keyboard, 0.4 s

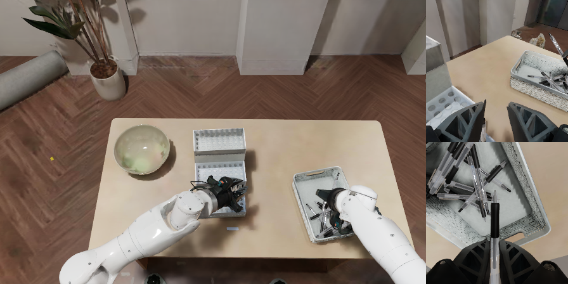R 411 1137 434, 4 90 44, -94 -11 33, 8. L 98 1077 451, 69 50 53, 64 -7 -77, 23. Camera 1300, 0 87 50, 100 0 0

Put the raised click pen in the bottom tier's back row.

R> a46 r4 w3 i7 q11 j1 x8 L> d38 r19 w4 k4 e4 l3
